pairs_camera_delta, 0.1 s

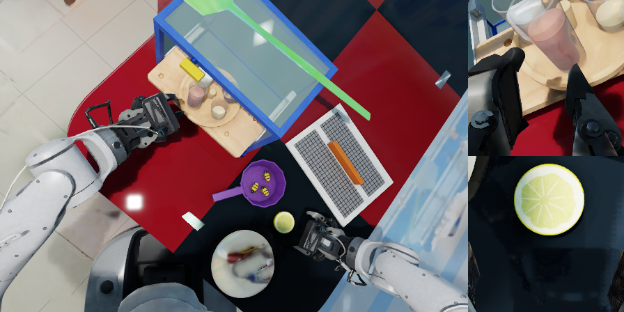R 189 206 816, -66 -16 74, 43 -88 19, 92. L -127 -105 625, 61 -55 57, 41 84 36, 25. Camera 846, 22 -10 -97

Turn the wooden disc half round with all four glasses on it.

R: position x=+0 y=+0 z=+0 | L: position x=-10 y=+2 z=+19 rotation rx=+10.9 ry=-2.5 rz=+9.5 grip=-3
